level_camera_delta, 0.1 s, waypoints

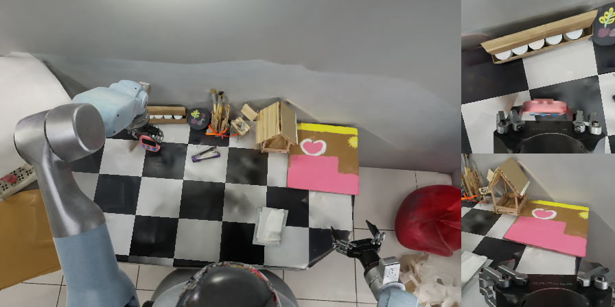R 362 1108 185, -14 61 78, 98 0 17, 104. L -248 1170 463, 1 100 0, 96 -1 -29, 67. Camera 1233, 2 94 34, 100 -2 0

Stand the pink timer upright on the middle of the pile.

L519498488501499501486
